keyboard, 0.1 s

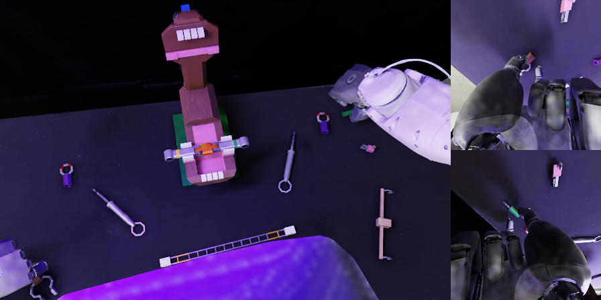R 299 771 469, 32 94 12, 35 0 -94, 26, tips -48 -75 194, -45 -111 199, -27 -77 97, -7 -80 92, 12 -87 82. L -390 756 87, -19 96 19, 71 0 70, 29, tips -48 73 189, -45 115 195, -27 81 96, -7 82 90, 12 88 79. Camera 798, 0 91 42, 100 0 0

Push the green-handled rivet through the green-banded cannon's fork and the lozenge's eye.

R> f1 z2 L> z3
